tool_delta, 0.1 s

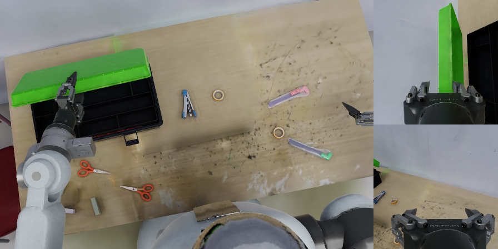R 445 1088 312, -48 57 67, 82 1 58, 102. L -279 1074 333, 6 51 86, 13 85 -51, 50. Camera 1343, 0 98 20, 100 0 0

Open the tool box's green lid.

L488450529492508498499
